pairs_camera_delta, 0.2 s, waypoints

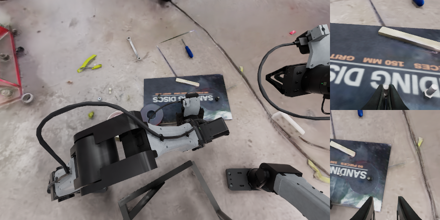R 301 -92 389, -19 -29 94, 97 -18 14, 24. L 81 -29 589, -14 -70 70, 99 -16 3, 6. Camera 567, 1 -35 -94

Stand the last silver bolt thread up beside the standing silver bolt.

R: position x=+0 y=+0 z=+0 rotation rx=+0.1 ry=+0.0 rz=+0.0 grip=+1 | L: position x=-1 y=-5 z=-1 rotation rx=+3.2 ry=-1.6 rz=-1.0 grip=-6
